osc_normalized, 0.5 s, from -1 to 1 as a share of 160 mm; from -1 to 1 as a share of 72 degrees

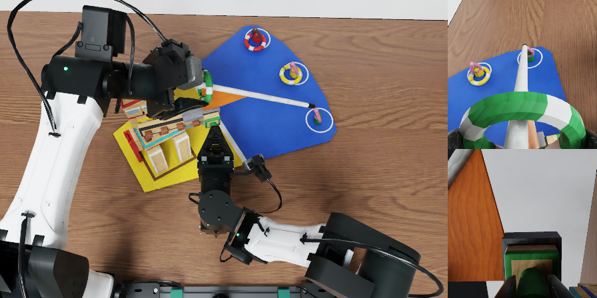R 313 37 199, 100 2 1, 1 -1 -100, 18. L 353 67 308, 22 -83 -50, -97 -14 -19, 60. Camera 15 40 893, 36 -3 -93, 0 -100 3

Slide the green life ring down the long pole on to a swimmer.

[0.000, 0.000, 0.000, 0.000, 0.000, 0.000, 0.69, -0.001, -0.005, 0.000, 0.000, 0.000, 0.000, 0.61]
